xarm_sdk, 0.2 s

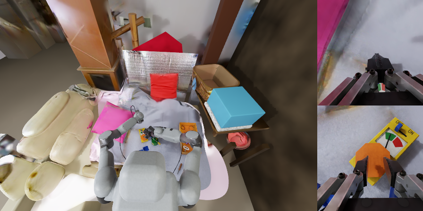R 543 116 79, 24 51 -83, 90 -43 0, 29. L 694 193 106, 32 11 -94, 33 -94 0, 0. Camera -60 -49 1330, 65 2 -76, 5 -100 2
right.set_servo_cartesian([543.0, 116.0, 79.1, -179.8, -34.2, 64.4])
right.set_gripper_position(242)
left.set_servo_cartesian([694.3, 193.2, 105.5, -179.9, -19.9, 19.4])
left.set_gripper_position(0)

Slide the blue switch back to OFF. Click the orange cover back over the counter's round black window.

right.set_servo_cartesian([544.5, 117.9, 95.5, -179.9, -34.5, 64.7])
right.set_gripper_position(237)
left.set_servo_cartesian([694.2, 193.2, 105.5, -180.0, -19.9, 19.5])
